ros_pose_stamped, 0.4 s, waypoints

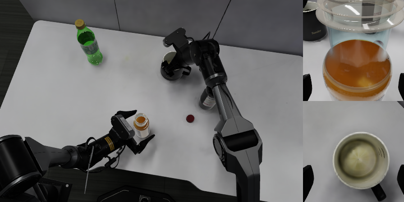R 520 -37 129, 31 32 -90, 73 -68 0, 99. L 274 41 93, 65 -63 -42, -69 -72 0, 99. Camera 99 -23 864, 33 6 -94, 17 -98 0
right_pose: {position: {x: 0.5202, y: -0.0371, z: 0.1288}, orientation: {x: -0.893, y: -0.387, z: -0.209, w: 0.089}}
right_gripper: {position: 0.0986}
left_pose: {position: {x: 0.2736, y: 0.0411, z: 0.0931}, orientation: {x: 0.782, y: -0.315, z: 0.498, w: 0.203}}
left_gripper: {position: 0.0989}

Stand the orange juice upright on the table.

right_pose: {position: {x: 0.5296, y: -0.0340, z: 0.1046}, orientation: {x: -0.894, y: -0.385, z: -0.210, w: 0.091}}
right_gripper: {position: 0.0989}
left_pose: {position: {x: 0.2735, y: 0.0411, z: 0.0929}, orientation: {x: 0.782, y: -0.318, z: 0.496, w: 0.204}}
left_gripper: {position: 0.0231}
